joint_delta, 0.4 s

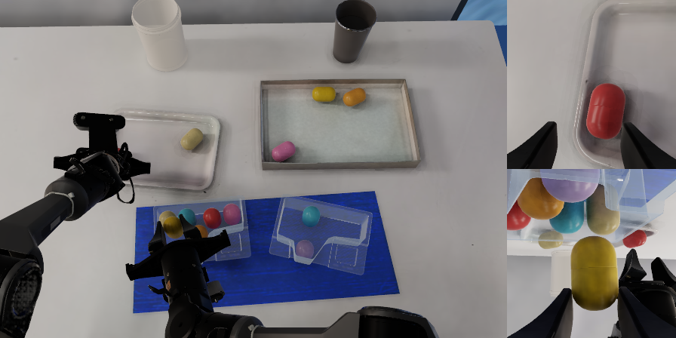R joints 83 119 -77 -80 49 -63, 243 146 119, 82 30 -50, -34 94 1, 31. L joints -12 101 -50 56 24 -58, 396 297 67, 52 27 -81, 5 -96 -28, 45. Camera 9 1 855, 42 1 -91, 0 -100 -1

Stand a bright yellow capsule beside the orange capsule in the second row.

R500528518463484570495 L500500500500500500501
